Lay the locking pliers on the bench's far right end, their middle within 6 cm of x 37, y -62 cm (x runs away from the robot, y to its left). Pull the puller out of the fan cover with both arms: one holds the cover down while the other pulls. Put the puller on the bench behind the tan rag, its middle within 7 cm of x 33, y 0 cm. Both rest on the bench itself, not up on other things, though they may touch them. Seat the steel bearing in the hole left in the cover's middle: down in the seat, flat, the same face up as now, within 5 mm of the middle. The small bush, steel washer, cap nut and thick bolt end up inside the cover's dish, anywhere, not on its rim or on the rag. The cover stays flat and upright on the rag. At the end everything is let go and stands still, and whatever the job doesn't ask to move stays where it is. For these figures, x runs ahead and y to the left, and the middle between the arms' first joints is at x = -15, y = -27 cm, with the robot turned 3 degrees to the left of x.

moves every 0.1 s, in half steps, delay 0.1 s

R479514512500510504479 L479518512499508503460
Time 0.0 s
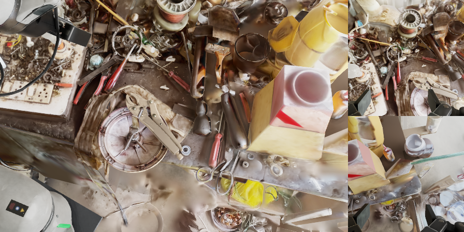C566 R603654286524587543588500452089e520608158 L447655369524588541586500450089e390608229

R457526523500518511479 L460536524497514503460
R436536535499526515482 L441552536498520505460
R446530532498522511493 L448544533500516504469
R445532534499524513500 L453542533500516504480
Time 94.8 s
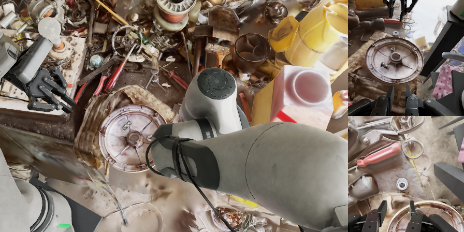C566 R508732336487599507439498421041e545588250 L433715352564571469474482405022e355607276

R505522492507510502500
R504520499507508502500
R503520501507508502500
R503522503505508502500
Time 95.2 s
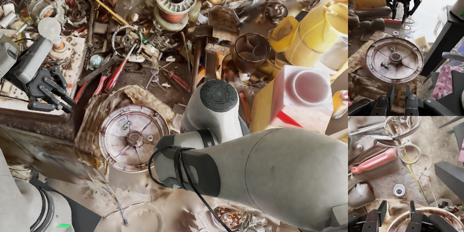C566 R509735333487599508437498423041e545588250 L433715352564571469474482405022e355607276

R503522503505506502500
R504522505505506502500
R503516507507506502500
R502512510507506502500
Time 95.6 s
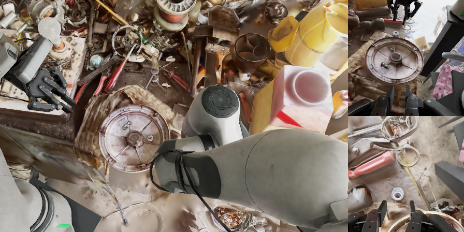C566 R509737332487599509436498423041e545588251 L433715352564571469474482405022e355607276

R500508511505504502500
R498506511504504500500
R498506511504504500500
R498506511504504500500
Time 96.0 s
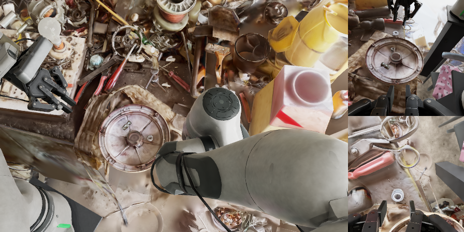C566 R509737332487599509435498424041e545589251 L433715352564571469474482405022e355607276

R499506509
R498504505
R499502503
hold
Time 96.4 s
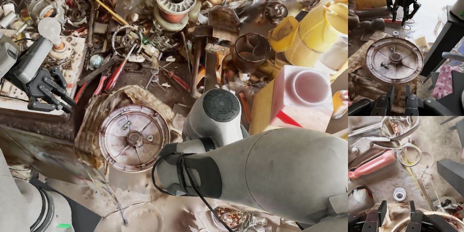C566 R509738333487599511434499425041e545589252 L433715352564571469474482405022e355607276

hold
hold
hold
R498518505
R497534508
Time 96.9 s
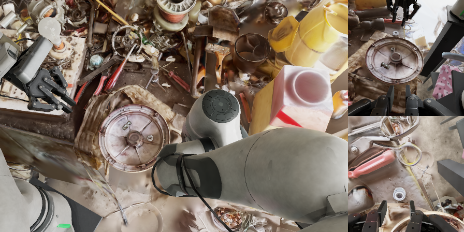C566 R509738333487599511434500425041e545589253 L433715352564571469474482405022e355607276

R495540508
R491544510
R490540513
R491532514
